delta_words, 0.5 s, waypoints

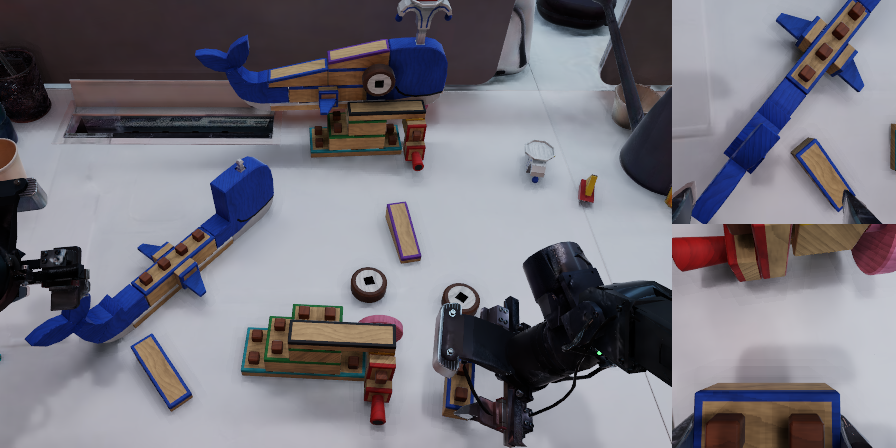R 164 650 296, -48 87 11, 18 -3 98, 63. L -302 532 351, 15 86 49, 98 -17 -1, 72. Camera 707, 1 77 64, 100 -1 0

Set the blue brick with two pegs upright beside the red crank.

R right 1 down 18 near 6 tipnear 2 tipleft 1 close 13 L left 26 down 5 near 10 tipaway 4 cw 3 tipleft 7 close 1
